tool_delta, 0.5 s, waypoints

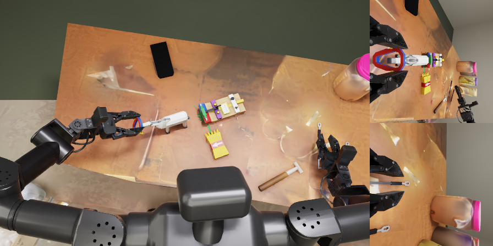R 617 1249 362, 14 50 86, 99 0 -16, 32. L -168 1137 391, 83 49 28, 32 1 -95, 49. Camera 1315, 1 95 32, 100 -1 0

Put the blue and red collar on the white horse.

R500500500500500500501 L505502544500500500458
